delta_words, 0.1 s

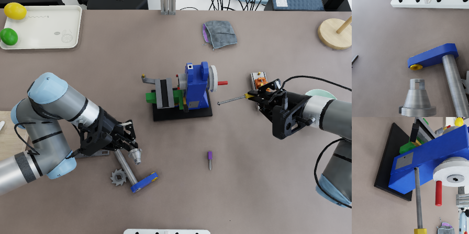R 245 624 299, -54 64 55, -22 -74 64, 16. L -130 714 158, 53 80 -29, -82 40 -41, 22. Camera 774, 1 94 34, 100 -1 0

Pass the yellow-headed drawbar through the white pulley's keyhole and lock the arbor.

R up 4 away 10 tipaway 2 cw 2 tipleft 1 close 16 L right 0 close 22
